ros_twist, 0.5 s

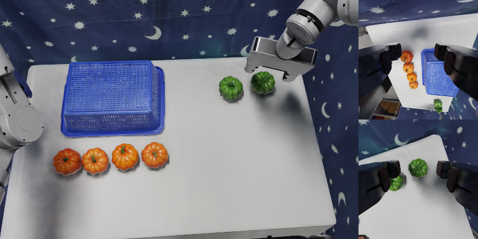R 606 -304 116, 35 -16 -92, -38 -92 1, 101. L 480 439 196, -13 -5 -99, 98 -14 -12, 101. Camera 66 21 1018, 40 -3 -92, -7 -100 0

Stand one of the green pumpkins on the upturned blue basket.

right_twist: {linear: {x: 0.008, y: 0.000, z: -0.037}, angular: {x: 0.00, y: 0.00, z: 0.00}}
right_gripper: {position: 0.101}
left_twist: {linear: {x: 0.000, y: 0.000, z: 0.000}, angular: {x: 0.00, y: 0.00, z: 0.00}}
left_gripper: {position: 0.101}
